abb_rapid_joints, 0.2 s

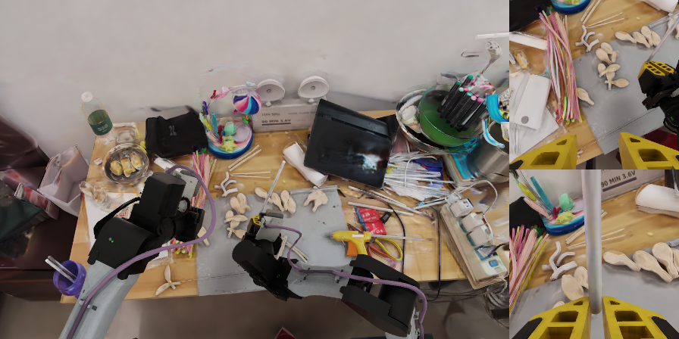R joints 60 112 58 19 55 47, 341 14 106, 94 1 -33, -9 -95 -29, 7. L joints -28 76 95 -73 -3 -7, 277 173 324, 55 -22 -80, -35 -94 2, 29. Camera -49 50 1061, 50 -3 -87, -6 -100 0
T_ROB_R: MoveAbsJ [60.5,112.4,57.9,19.5,54.6,47.4], vmax, fine, tool0;
T_ROB_R: g_MoveTo 7.1;
T_ROB_L: MoveAbsJ [-27.8,76.1,95.0,-72.7,-3.5,-6.8], vmax, fine, tool0;
T_ROB_L: g_MoveTo 28.7;

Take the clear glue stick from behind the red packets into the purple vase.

T_ROB_R: MoveAbsJ [63.6,116.9,56.1,44.4,56.9,25.0], vmax, fine, tool0;
T_ROB_R: g_MoveTo 0.0;
T_ROB_L: MoveAbsJ [-32.2,79.7,98.3,-71.4,-5.0,-6.8], vmax, fine, tool0;
T_ROB_L: g_MoveTo 30.1;
